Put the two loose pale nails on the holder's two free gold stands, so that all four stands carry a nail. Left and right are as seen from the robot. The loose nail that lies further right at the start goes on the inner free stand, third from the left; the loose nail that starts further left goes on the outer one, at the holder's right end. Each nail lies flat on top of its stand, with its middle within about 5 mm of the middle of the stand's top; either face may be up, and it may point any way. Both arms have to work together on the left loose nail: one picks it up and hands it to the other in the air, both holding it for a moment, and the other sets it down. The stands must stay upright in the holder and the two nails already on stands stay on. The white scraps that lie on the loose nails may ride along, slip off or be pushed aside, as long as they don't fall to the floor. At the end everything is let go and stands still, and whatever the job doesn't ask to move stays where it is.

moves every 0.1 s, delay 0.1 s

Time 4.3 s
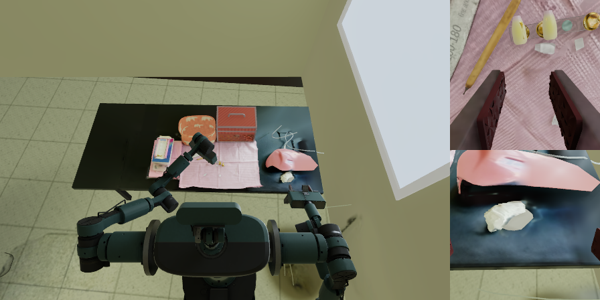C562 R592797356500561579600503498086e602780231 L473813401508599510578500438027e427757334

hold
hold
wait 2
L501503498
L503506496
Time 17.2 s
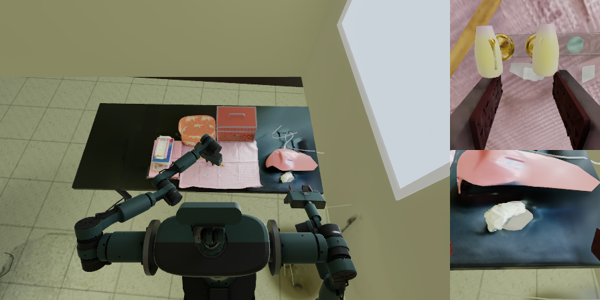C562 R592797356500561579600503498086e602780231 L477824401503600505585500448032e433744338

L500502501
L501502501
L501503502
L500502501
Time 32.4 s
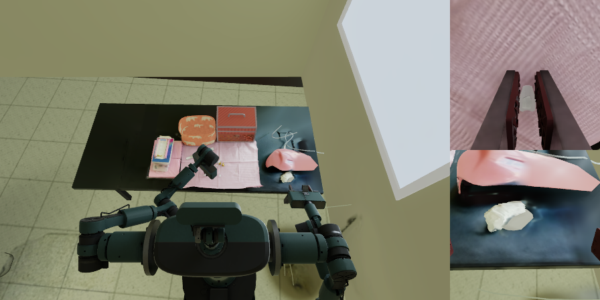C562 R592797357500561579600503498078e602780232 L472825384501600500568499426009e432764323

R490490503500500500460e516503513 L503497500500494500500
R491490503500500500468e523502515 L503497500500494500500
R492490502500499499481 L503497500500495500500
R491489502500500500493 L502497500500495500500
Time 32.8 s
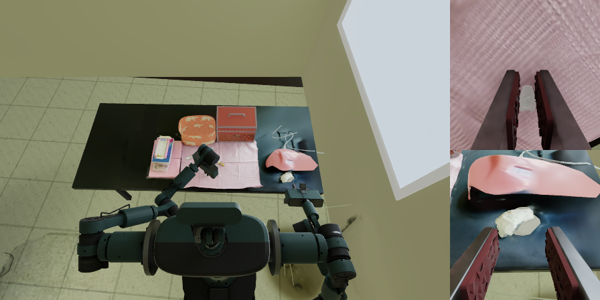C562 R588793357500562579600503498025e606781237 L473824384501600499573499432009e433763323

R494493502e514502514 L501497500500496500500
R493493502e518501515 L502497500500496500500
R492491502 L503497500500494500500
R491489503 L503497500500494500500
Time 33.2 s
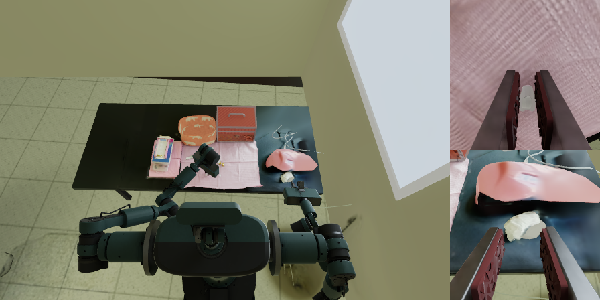C562 R585789358500562579600503498021e609783243 L474823384502600499578498437009e434763323

R491489503 L503497500500495500500
R491490503e502505520 L503497500500494500500
R492491503e504504520 L502497500500494500500
R494493502 L502497500500496500500
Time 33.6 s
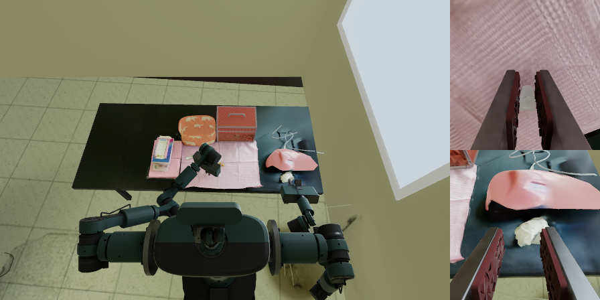C562 R581785359500562579600503498021e608786251 L475822384502600499583498444009e436761323

R497496501 L504495500500492500500
L505494500500488500500
L505494500500490500500
Re508498502 L505494500500491500500
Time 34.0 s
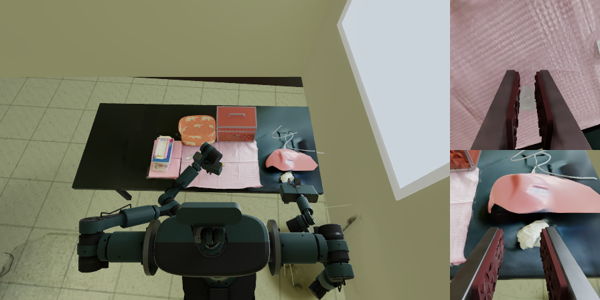C562 R580783360500561579600503498021e608787254 L477820384502600499589498455009e437760323

Re508498502 L505495500500490500500
L505495500500491500500
L504495500500493500500
L504496500500493500500
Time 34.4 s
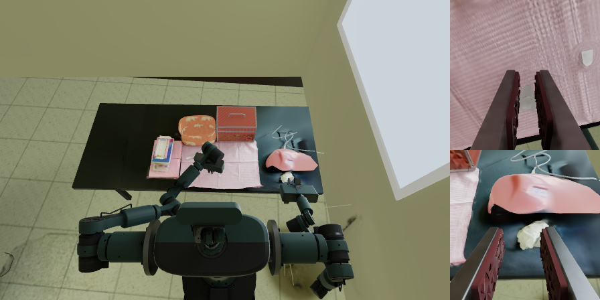C562 R580783360500561579600503498021e609787255 L478818384502600500594498467009e440758322

L503497500500493500500
L503496500500494500500
L503496500500494501500
L502497501501495500500
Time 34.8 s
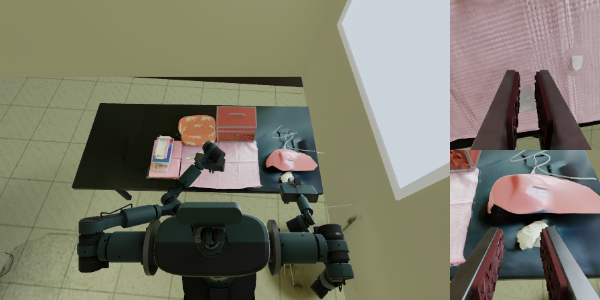C562 R580783360500561579600503498021e609786255 L480817384502600500597498477009e441757322

L502497501501496500500
L502498500500496500500
L502498500500496500500e497499504
L502498500500496500500e497499504
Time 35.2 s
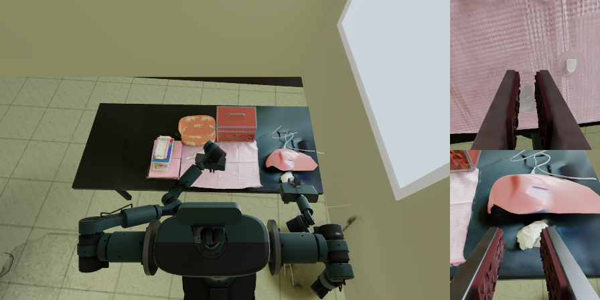C562 R580783360500561579600503498021e609786255 L481816384502600500598498483009e442756322

L501498500500496500500
L502497500500496500500
L503497500500496500500
L502498500500495500500
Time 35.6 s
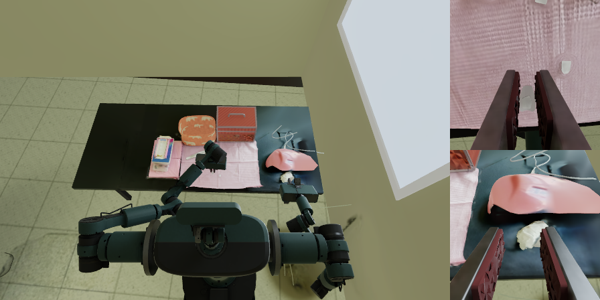C562 R580783360500561579600503498021e609786255 L481815384502600500599498488009e441756323

L502498500500495500500
L502497500500496500500
L502498500
hold
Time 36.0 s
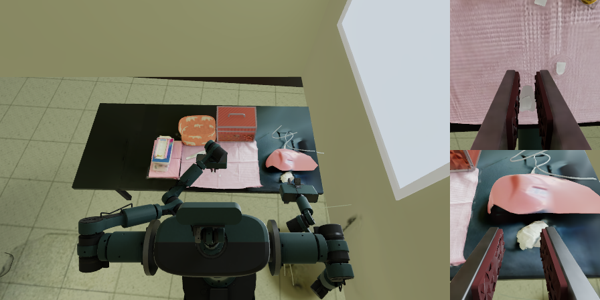C562 R580783360500561579600503498021e609786255 L482814384502600500600498494009e442755323

Le497500503
Le496501503
hold
hold
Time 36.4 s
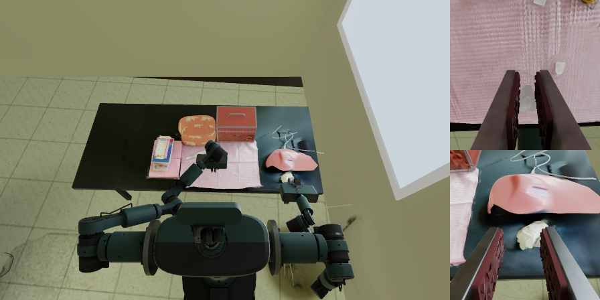C562 R580783360500561579600503498021e609787256 L482814384502600500600498495009e442755323

hold
R491490502
R482480504
R479476506
R479476507
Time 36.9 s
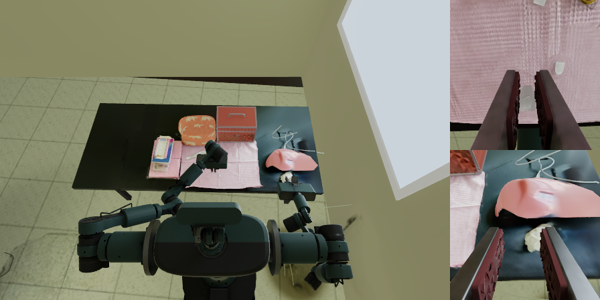C562 R575778361500562579600503498021e603789264 L482814384502600500600498495009e442755323

R488486504
R497496501e501499510
Re505499504
hold
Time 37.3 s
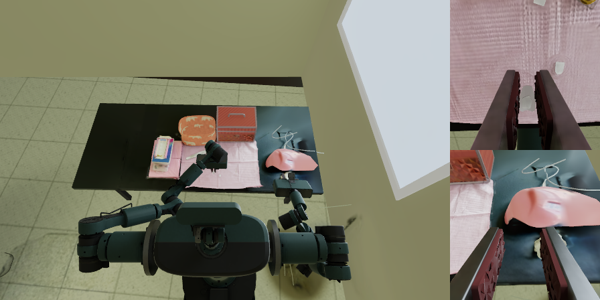C562 R571773362500561579600503497021e597791275 L482814384502600500600498495009e441755323

hold
R496501501e498500502
R487506504499499501500e495500505
R475512508497499502500e490501509
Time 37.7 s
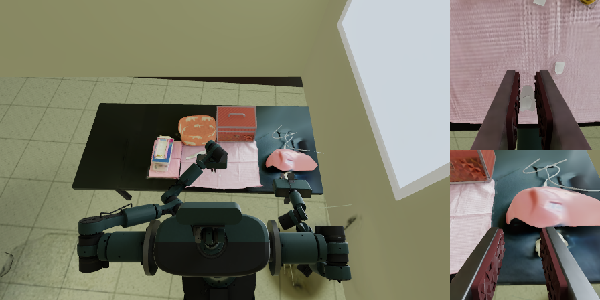C562 R570774362500562579600503498021e597791276 L482814384502600500600498495009e441755323

R463517511496498502500e484501514
R452521512495497503500e481500516
R444524512495497503500e478499519
R437525511495497502500e474497521
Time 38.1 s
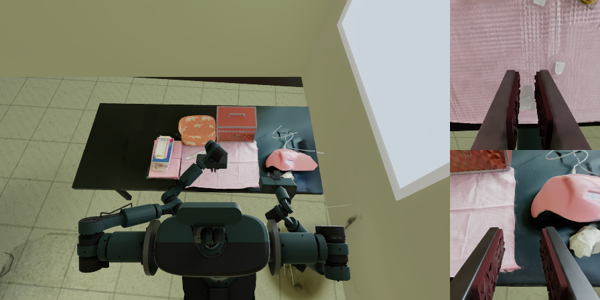C562 R552782367495567575600507500021e590791282 L482814384502600500600498495009e441755323

R433526509494497501500e471495523
R431526507495498501500e469493524
R431526505496498500500e469491523
R435525503496498498500e467489523
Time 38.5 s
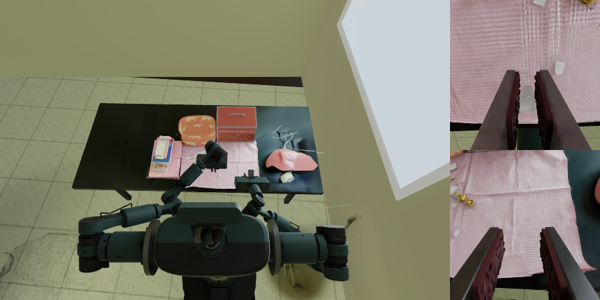C562 R523794371491572569600509503021e577789291 L482814384502600500600498495009e441755323

R440523502497500498500e467487522
R446521501499501497500e468485520
R453518502500501496500e470484518
R461515503501502497500e472484516
